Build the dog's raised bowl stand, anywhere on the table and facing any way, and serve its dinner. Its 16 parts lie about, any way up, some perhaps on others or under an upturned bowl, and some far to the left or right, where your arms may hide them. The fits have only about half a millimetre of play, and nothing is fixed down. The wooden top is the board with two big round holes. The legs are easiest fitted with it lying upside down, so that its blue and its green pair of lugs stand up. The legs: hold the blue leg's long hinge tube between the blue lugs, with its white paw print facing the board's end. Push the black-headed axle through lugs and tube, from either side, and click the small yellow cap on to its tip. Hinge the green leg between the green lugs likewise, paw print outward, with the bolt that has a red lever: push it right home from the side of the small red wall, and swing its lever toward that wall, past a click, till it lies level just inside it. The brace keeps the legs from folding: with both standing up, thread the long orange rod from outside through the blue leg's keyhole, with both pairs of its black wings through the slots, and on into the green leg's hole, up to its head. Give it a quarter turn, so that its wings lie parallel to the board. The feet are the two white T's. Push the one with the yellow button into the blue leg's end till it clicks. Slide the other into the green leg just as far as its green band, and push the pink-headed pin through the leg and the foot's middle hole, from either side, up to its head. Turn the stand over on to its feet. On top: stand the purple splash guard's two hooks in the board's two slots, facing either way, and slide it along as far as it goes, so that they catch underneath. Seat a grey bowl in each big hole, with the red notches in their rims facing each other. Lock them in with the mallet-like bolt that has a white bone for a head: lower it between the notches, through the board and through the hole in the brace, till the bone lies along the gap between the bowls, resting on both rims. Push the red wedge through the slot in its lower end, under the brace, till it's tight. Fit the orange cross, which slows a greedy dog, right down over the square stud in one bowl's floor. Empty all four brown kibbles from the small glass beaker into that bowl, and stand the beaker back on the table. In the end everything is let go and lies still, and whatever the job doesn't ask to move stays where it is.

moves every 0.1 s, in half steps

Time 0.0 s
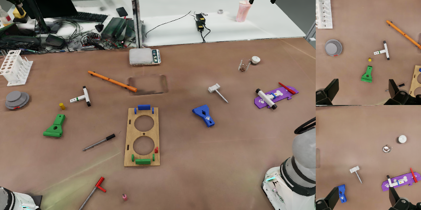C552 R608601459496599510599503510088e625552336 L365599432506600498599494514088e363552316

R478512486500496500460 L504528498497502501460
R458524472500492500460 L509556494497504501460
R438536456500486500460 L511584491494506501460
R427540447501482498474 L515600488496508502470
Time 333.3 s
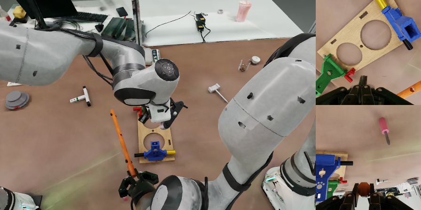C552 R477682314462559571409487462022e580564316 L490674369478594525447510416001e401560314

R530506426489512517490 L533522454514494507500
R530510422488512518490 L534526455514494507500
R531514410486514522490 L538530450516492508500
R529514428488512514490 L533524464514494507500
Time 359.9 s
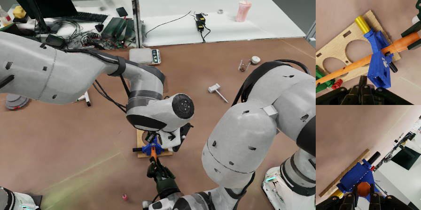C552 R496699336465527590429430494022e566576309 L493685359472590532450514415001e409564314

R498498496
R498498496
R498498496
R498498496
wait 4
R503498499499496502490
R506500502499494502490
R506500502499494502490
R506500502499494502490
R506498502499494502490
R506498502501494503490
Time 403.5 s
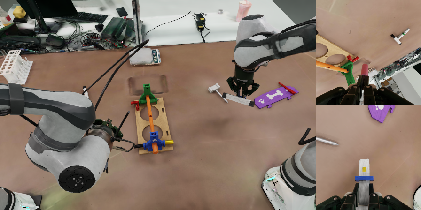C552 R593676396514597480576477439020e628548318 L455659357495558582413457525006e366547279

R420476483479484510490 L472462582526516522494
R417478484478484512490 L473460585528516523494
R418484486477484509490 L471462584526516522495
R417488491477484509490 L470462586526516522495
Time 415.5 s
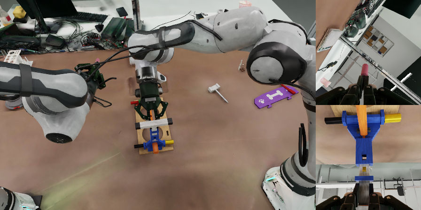C552 R497669354512552415599498513020e578582356 L441634408509509599438423512006e369547285

R499532504
R498532506
R498536506
R498538506
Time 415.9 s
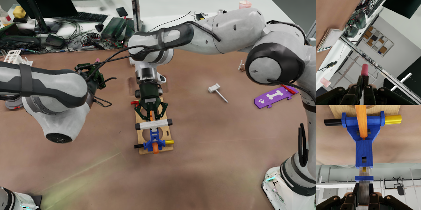C552 R497670354512552415599498513020e577583357 L441634408509509599438423512006e369547285

R498542506
R500546507
R500548507
R500546507
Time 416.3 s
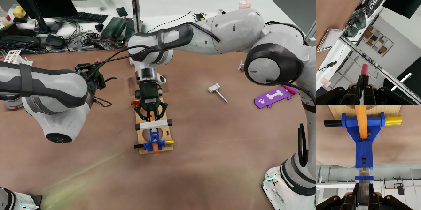C552 R497671354512551415599498513020e577583357 L441634408509509599438423512006e369547285

R500544507
R500544507
R500544507
R500542507
R500542507
R500542507
R500540507
R500540507
R500540507
R500540507
R500538507
R500538507
R501532506506498506490
R503526502508498510490
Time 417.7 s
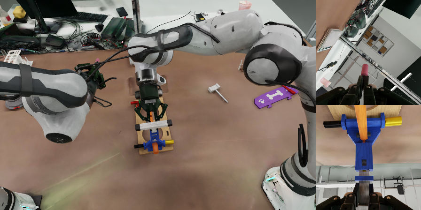C552 R497672354512551415599498513020e577584357 L441634408509509599438423512006e369547285

R503526502509498511490
R503526502509498511490
R506522499508500510490
R504522501509500508490
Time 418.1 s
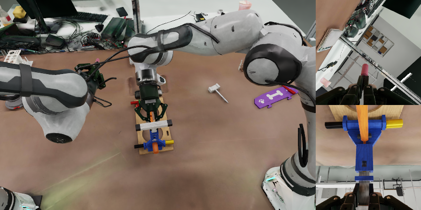C552 R497672355513552415599500514020e577584357 L441634408509509599438423512006e369547285

R503522499507500507490
R503522499505500503490
R503522499505500503490
R502522501
R502522501
R502522501
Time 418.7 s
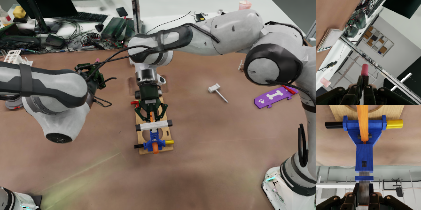C552 R497672355513552416599500515020e577583357 L441634408509509599438423512006e369547285

R502520501
R502520501
R502520501
R502518501
R502524501
R501530503507502500490
R501532503507502500490
R501530503502502494490
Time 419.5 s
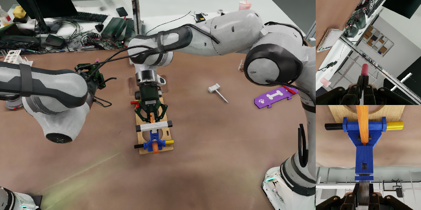C552 R497674354513553416599500515020e577584357 L441634408509509599438423512006e369547285

R498526503499502487490
R497522505493502486490
R497520508488502485490
R498516506487500491490
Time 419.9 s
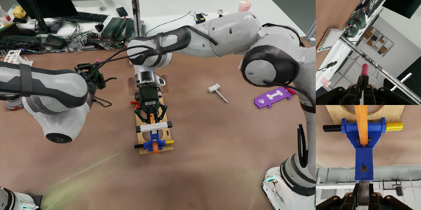C552 R497675354514552415599498515020e576585357 L441634408509509599438423512006e369547285

R500516507487502498490
R501516506494502506490
R502516504497504512490
R502516501503504514490
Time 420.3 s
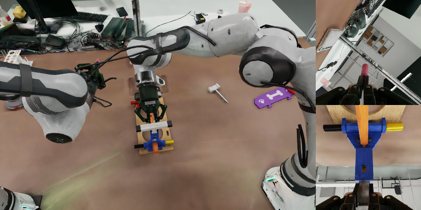C552 R497675355514551415599500516020e576586358 L441634408509509599438423512006e369547285

R503516499508504513490
R502516497508504506490
R499516497510504499490
R499516497502504497490
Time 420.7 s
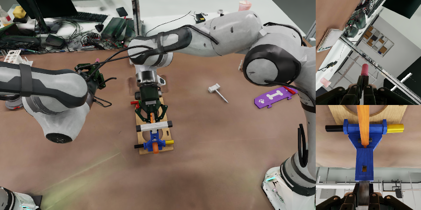C552 R497675355513553416599501516020e577584357 L441634408509509599438423512006e369547285

R500516500499502494490
R500516500498504496490
R500516500498504496490
R500516500498504496490
R500516500498504496490
R500516500498504496490
R500516500498504496490
R500516500498504496490
R500516500498504496490
R500508500499502497490
R500500500500500500490
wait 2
R500500500500500500518
R500500500500500500518
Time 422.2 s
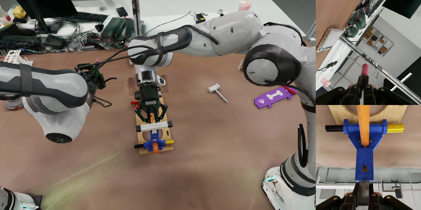C552 R497675355513553416599501516023e577584357 L441634408509509599438423512006e369547285

R500500500500500500518
R499498497500500500511
R498498496
R499496497
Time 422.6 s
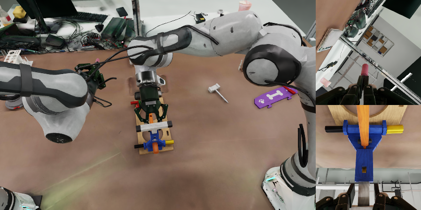C552 R497675355513554417599501516038e576584357 L441634408509509599438423512006e369547285

hold
hold
hold
hold
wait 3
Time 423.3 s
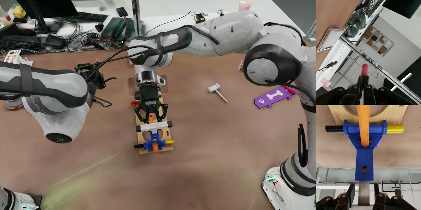C552 R497675355513553416599501516038e577584357 L441634408509509599438423512006e370547285

R495496526 L509512497502502508495
R491492554 L522522493502504518495
R487486578492510494500 L534536489505506529495
R481478593484520487500 L542544487508506539495
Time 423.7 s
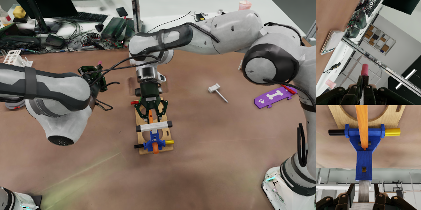C552 R497674361511553416599501513038e577586360 L444637407511509599446417514006e371547287

R482472589476530482500 L542546487509506544495
R476464576471536478500 L544548488510506547495
R472454553467538478500 L541544489509506549495
R473444537467540478500 L539540488509508549495
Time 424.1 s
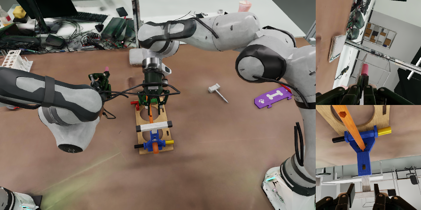C552 R497670372501543410599490496038e579593367 L450644405513509599468406513006e377548294

R475438524467538478500 L538536487509508549495
R477432516467540478500 L539532485510508547495
R483430511466540480500 L540532483511508548495
R489432505466540480500 L541532482511510548495
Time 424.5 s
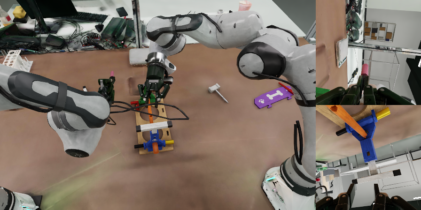C552 R494663376486531406595477479038e583593371 L455650403515510598494401511006e381549299

R496430499467540478500 L541534482511510548495
R498428496468542476500 L541534482511510548495
R497428498468544476500 L543534483511510548495
R496430499471546476500 L545536482511510548495
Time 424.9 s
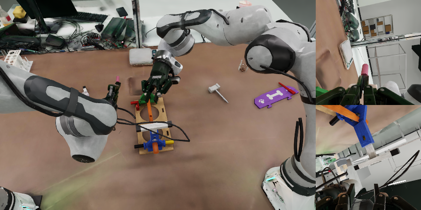C552 R494655377472518406586462467038e588588371 L460656401517511598519402507006e386551305

R498434503471546476500 L548538482512510547495
R498438506471548476500 L551542481512510547495
R499440512471548476500 L549540480511510541495
R501442517472548477500 L547540480509508537495
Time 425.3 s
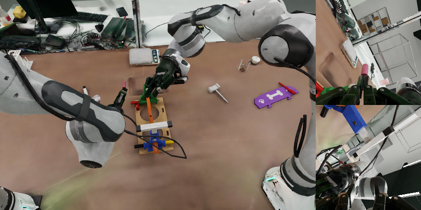C552 R494648379455510411573447457038e594579367 L466663398519512597542409503006e391554310

R502446526472548477500 L534524484508506524495
R503448531472548477500 L521510490508504513495
R505452537471550476500 L512498493507502504495
R504456541471550476500 L506490494506502502495
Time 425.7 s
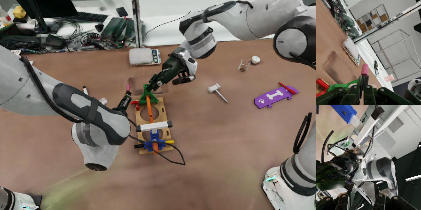C552 R494643383439505421556432452038e599572362 L469666398520513597548413502006e395557314

R505464547472550477500 L504486493506502502495
R506468549472548477500 L504486493506502502495
R506472552471548478500 L503488492506502502495
R507476555471548478500 L502492494
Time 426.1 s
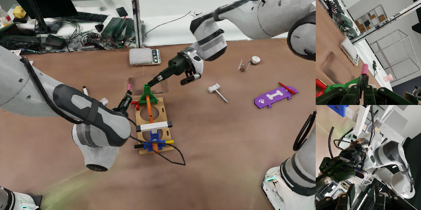C552 R495642389424505435536420452038e603566357 L470665397520511597549413499006e395557313

R509480556471550478500 L498496496
R509484559471550478500 L494500498
R510488557471550478500 L492502502
R511492555471548478500 L493502500
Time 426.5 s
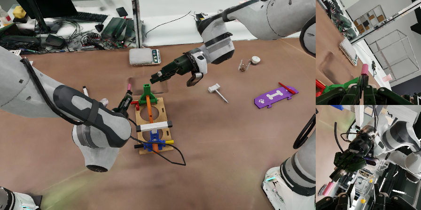C552 R495643395414507449517411457038e606562353 L470665397520510597549413499006e395557313

R511500553472548481500 L494502498
R510508550472548481500
R508516542472548481500
R504524534472548481500
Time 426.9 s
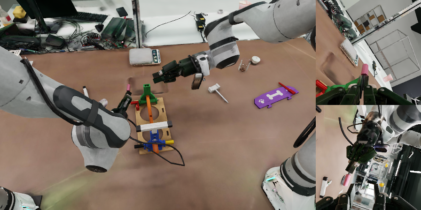C552 R497649402406514470496405470038e608559348 L469665397520510597550413499006e395557313

R495528526473548480500 L501496498
R488530521473548480500 L502496501
R475524517472544481500 L502496501
R467514514475540483500
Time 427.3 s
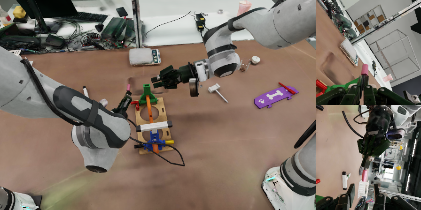C552 R495658404404524487478403485038e607557344 L469665397520510597550413499006e395557313

R464502515479534488500
R466492516486526496500
R468484515491518499500
R472480520495514504500
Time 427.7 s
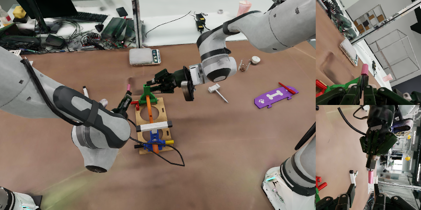C552 R491661403404529494472404493038e605557342 L470665397521510597550413498006e395557313

R472478525497512505500
R469478525497512505500
R466480526498510503500
R462482525498510503500
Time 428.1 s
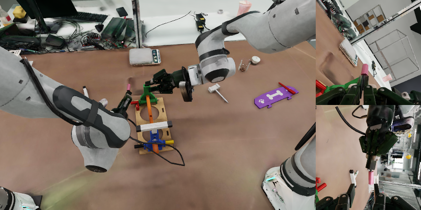C552 R489661402405529495471404495038e605557341 L470665397521510597550413498006e395556313

R463484526497510505500
R468484527498508506500
R474486528498508506500
R477488531498508506500
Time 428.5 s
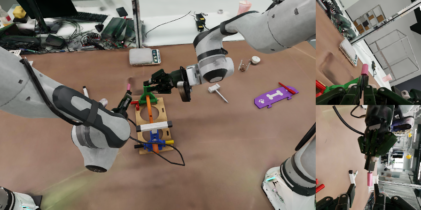C552 R488661402405529496471404495038e604557341 L470664397521510597550413498006e395556313

R478488529498508506500
R478486529498508506500
R482490524499506504500
R488496518
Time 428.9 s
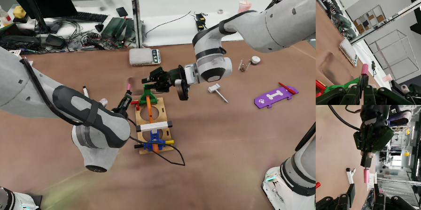C552 R486659405404527498473404496038e603558342 L470664397521510597549413498006e395556313

R495500511
R501500506
hold
R503498499
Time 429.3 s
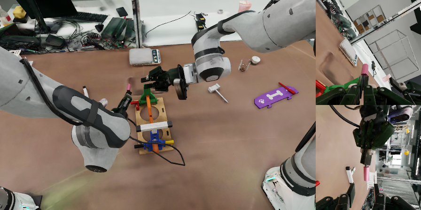C552 R485660406404527499473404497038e602558343 L470664397521510597549413498006e395556313

R502496497
R502496497
R502496497
R502496497
R502496497
R502496497
R502496497
R502496497
R504496498
R504496498
R504496498
R504498498
R504498498
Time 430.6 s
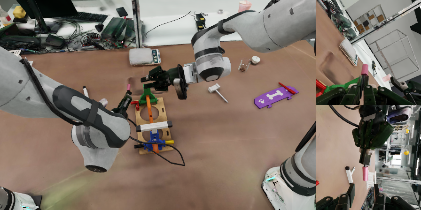C552 R485659406404527499473404496038e603558343 L470665397521510597549413498006e395556313

R504500498
R504502498
R504502498
R504502498
R502502497
R482506498
R460510500498500499500
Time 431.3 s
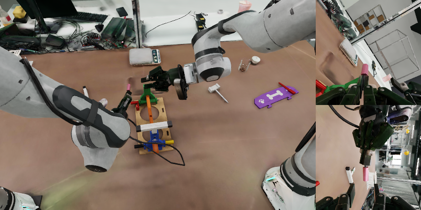C552 R485659405404527499473404497038e602558343 L470665397521510597549413499006e395556313

R441516499
R430520501
R429524506
R433528514
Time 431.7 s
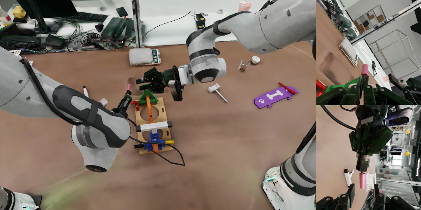C552 R480659403404528498472404496038e601559342 L470665397521510597549413499006e395556313

R440530518
R445528521
R452526518
R455524518
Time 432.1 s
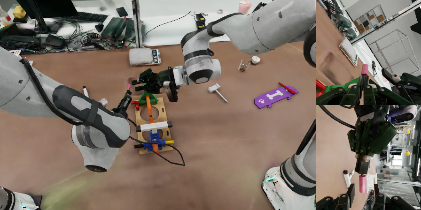C552 R475661403404528498472404497038e598561345 L470665397521510597549413499006e395556313

R456522516
R461520515
R461520515
R464520515
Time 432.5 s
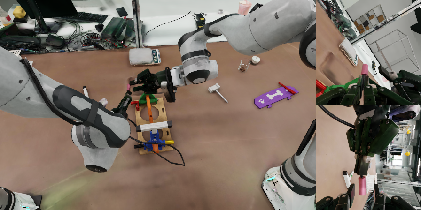C552 R473661404404528498472404497038e596562346 L470665397521510597549413499006e395556313

R467520514
R467520514
R470518513
R471518515
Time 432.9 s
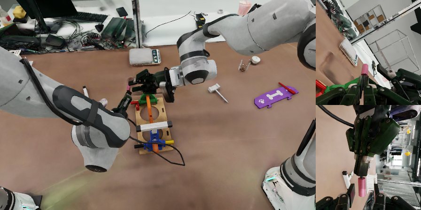C552 R472662404404528498472404497038e596562346 L470665397521510597549413499006e395556313

R474518514
R476518515
R476518515
R476518515
R478516512
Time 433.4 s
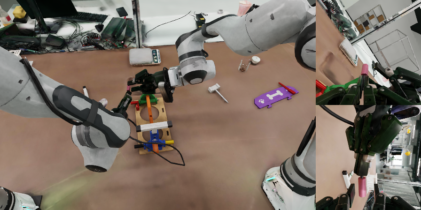C552 R470662404404528498472404497038e595563347 L470665397521510597549413499006e395556313

R482512509
R491508506
R498500503
R503494502
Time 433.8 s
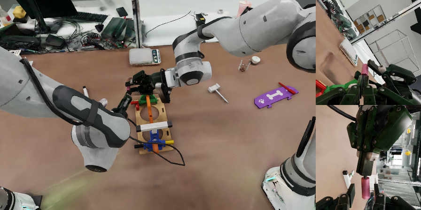C552 R468665406404528498473404497038e593566349 L470665397521510597549413499006e395556313

R506492499
R507492497
R507494497
R507494497
R507494497
R507494497
R508494496
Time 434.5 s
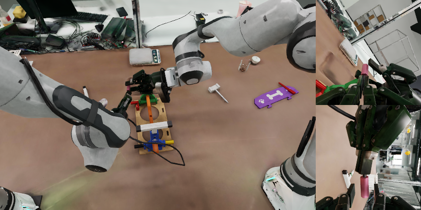C552 R468664406404527499473404497038e593565349 L470665397521510597549413499006e395556313

R506496494
R506498494
R506500494
R506502494
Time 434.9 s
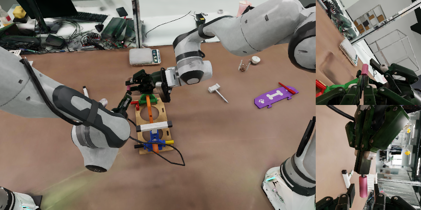C552 R468664406404527499473404497038e593565349 L470665397521510597549413499006e395556313

R503502495
hold
hold
hold
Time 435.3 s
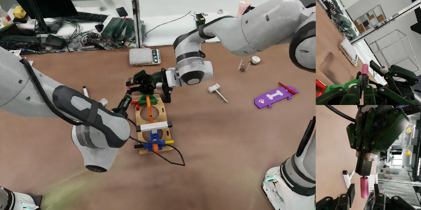C552 R469664405404528499472404497038e594565349 L470665397521510597549413499006e395556313

R499498502499500502462
R499498502499500502462
R499498502499500502463
R497498501499500502479
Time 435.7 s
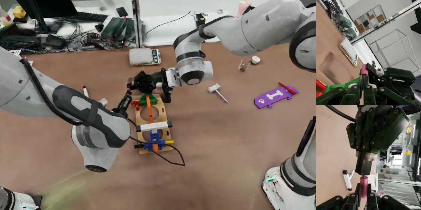C552 R469664405404528499472404497013e594565349 L470665397521510597549413499006e395556313

R497498501499500502487
R497498501499500502487
R497498501499500502487
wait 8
L498502499500500500522
L498502499500500500522
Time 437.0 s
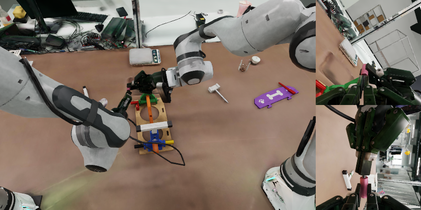C552 R469664405404527499473404497013e594565349 L470664397521510597549413499006e395556313

L498502499500500500522
L498502499500500500511
R503508502
R503508502
R503508502
R503508502
R503508502
R503508502
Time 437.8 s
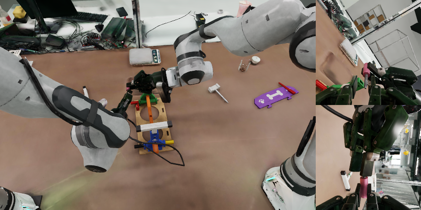C552 R468663405403526499474403498013e594565349 L469665397521510597550413499028e395556313

R502506501
R500506500
R500504500
R526496500 L496496473
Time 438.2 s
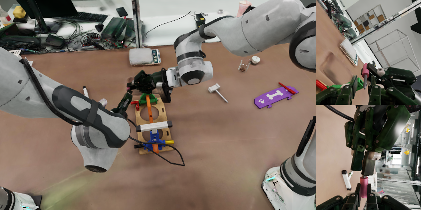C552 R469664406404527499473404498013e594565349 L469665397521510597549413499028e395556313

R553488499499498497490 L489494445
R567490525502496494490 L485492432498496492500
R573490546501494491490 L476486431497490483500
R569488562499492490490 L476482439498484477500
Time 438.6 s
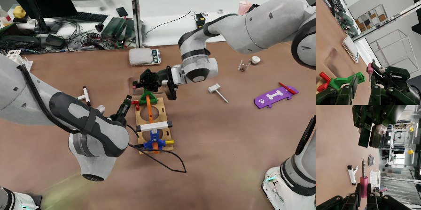C552 R476666411405531499469405497013e596564350 L469666389521511597545411501028e395555310

R548486544499492494490 L479482460499486483500
R530492549497492493490 L476484467498486482514
R516500556498490492490 L472490474495484478514
R509506573498488489490 L467490473496480473514
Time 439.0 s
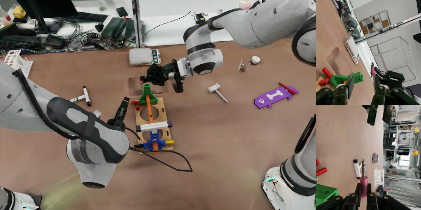C552 R483666419407535497465406496013e598564352 L467665385516511598535406505041e395555308

R502508566498490492490 L472490477497484479500
R500520577498490489490 L472490477497484479500
R498530580498490489490 L468492479497482476500
R498534590497490486490 L464490479496480473500
